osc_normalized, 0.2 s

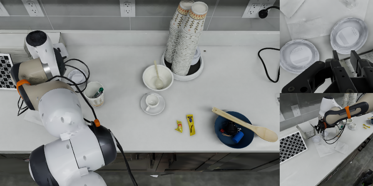R 722 328 100, 18 15 -97, 22 96 19, 26. Camera 122 -73 1075, 46 -1 -89, 0 -100 1

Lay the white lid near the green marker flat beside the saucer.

[-0.006, -0.007, -0.065, 0.000, 0.000, 0.000, 0.40]
